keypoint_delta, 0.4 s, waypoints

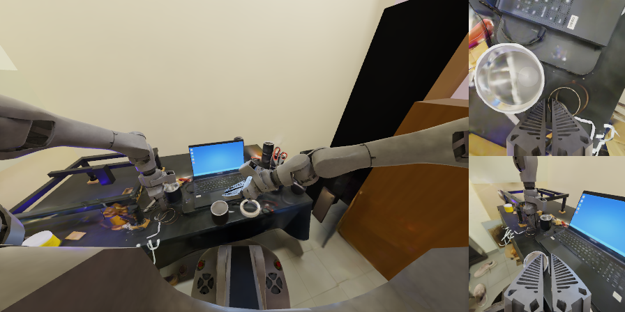R -36 457 439, -73 62 28, 35 -1 94, 18. L -374 599 477, 0 100 0, 59 0 -81, 12. Base. Camera 613, 0 51 86, 100 0 0

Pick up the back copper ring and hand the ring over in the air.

R482495496499501495503501504 L499502499503499497497500504 B500500500
